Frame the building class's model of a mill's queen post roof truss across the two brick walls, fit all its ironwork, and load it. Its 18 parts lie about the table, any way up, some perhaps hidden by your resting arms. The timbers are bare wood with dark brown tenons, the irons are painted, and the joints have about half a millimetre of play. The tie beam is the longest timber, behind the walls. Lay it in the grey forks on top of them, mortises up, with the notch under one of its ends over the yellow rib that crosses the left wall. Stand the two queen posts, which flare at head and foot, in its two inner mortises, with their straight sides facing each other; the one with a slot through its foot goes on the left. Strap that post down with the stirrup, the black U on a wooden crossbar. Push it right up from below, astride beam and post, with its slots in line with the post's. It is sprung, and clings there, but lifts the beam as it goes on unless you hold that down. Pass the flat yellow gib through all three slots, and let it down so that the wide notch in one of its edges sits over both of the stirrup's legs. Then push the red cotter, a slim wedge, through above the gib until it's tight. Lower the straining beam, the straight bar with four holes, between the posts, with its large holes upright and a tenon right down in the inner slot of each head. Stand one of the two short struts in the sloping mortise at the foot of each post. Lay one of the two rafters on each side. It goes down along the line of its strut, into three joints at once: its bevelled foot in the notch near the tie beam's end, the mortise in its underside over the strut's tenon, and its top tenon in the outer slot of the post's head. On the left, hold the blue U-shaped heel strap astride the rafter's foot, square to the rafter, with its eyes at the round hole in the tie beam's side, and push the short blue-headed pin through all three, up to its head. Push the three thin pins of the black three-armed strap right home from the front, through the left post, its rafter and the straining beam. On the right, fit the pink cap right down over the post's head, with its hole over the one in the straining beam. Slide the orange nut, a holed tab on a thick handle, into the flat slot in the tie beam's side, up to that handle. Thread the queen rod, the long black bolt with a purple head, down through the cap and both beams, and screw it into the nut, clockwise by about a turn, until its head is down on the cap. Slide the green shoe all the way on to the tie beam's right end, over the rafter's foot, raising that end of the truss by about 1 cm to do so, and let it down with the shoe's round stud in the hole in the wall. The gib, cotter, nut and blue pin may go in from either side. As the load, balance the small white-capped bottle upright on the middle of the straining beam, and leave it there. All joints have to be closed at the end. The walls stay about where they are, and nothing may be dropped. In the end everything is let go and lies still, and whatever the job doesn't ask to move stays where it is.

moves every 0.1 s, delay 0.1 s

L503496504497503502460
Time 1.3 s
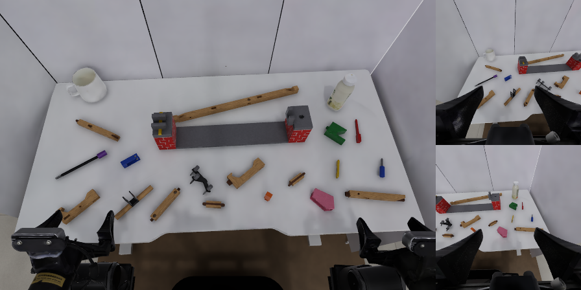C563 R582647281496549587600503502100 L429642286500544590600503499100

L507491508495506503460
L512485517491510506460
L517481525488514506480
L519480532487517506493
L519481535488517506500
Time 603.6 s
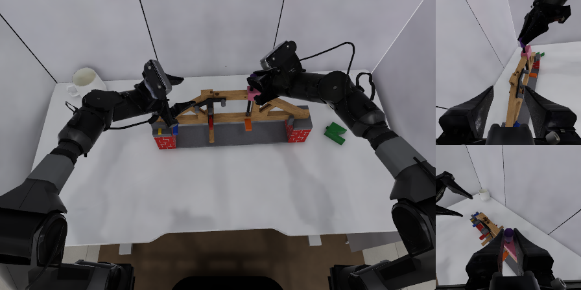C563 R516636365434550556566503575017 L481639358573543553544531416059

R499503500
R500503499500500499490
R500503499501500500490
R500505499
R500506499502500500490
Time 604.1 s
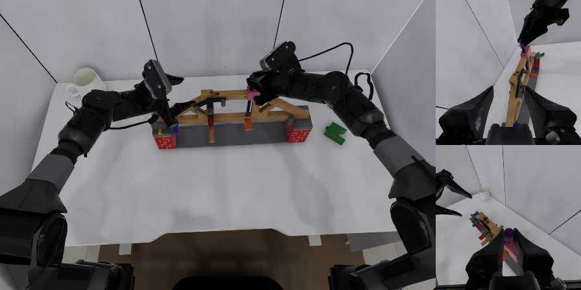C563 R516637365434550556566503575017 L481639358573543553544531416059

R500506499
R500505499
R500504499
R500505499499500500490
R500504499
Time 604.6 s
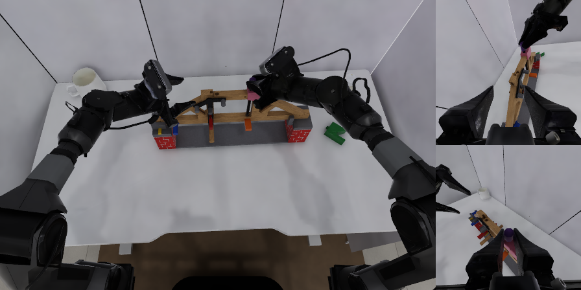C563 R516639365434550556566502575017 L481639358573543553544531416059

R500503499
R500504499
R500504498
R500503499
R500504499
R500503499
R500503499
R500503499
R500503499
R500503499
R500503499
R500502499
R500502499
R500502499
R499502499
R499502499
R500502499
R500502499
hold
hold
R500500500
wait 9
R500497501501508501490
R500495502501515501490
R500496501501518501490
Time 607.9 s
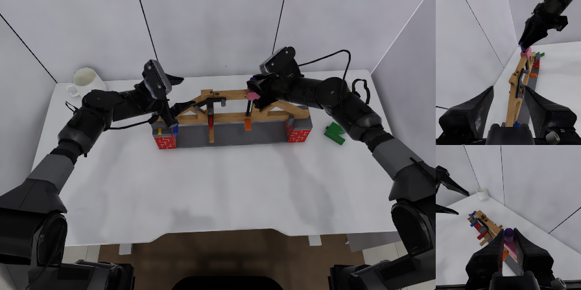C563 R516639365436549559569503572017 L481639358573543553544531416059

R500496501501517501490
R500496501501513501490
R500496501501511501490
R500496501501509501490
R500496501501509501490
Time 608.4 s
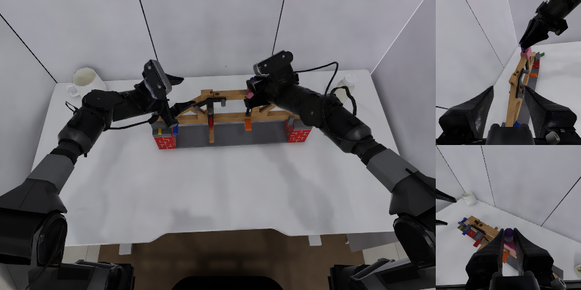C563 R517639365450549571583503556017 L481639358573543553544531416059

R500497501501508500490
R500497501500508500490
R500497501501507500490
R500497501500508500490
R500497501500509500490
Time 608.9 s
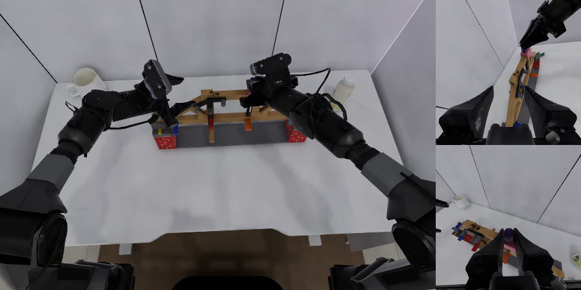C563 R517639365459549577589503546017 L481639358573543553544531416059

R501497501500510500490
R501497502500512500490
R501497502500514501490
R501496502500518501490
R501496502500521501490
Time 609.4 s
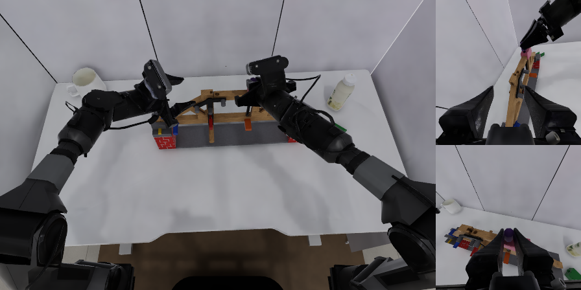C563 R517639365471549582595502532017 L481639358572543553544531416059

R501497502500524501490
R501497502500524501490
R501497501500524502490
R501497501500524502490
R501497501500524502490
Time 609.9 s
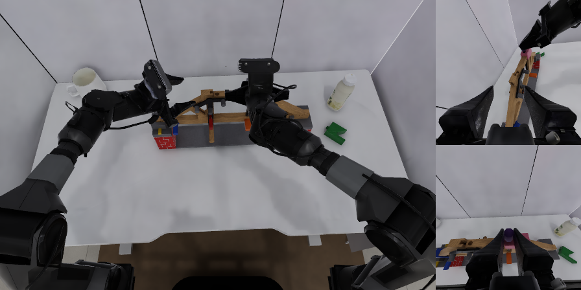C563 R517639366499550587600502500017 L481639358572543553544531416059

R501498501500524502490
R499498500500516502490
R499498500500508502490
R499498501
R498498501
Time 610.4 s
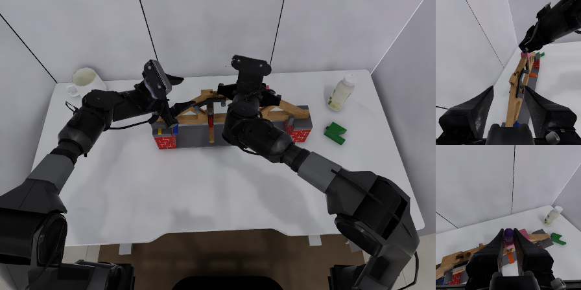C563 R518639366519549585597502477017 L481639358572543553544531416059

R498498501
R498498501
R498498501
R498498501
R498498501
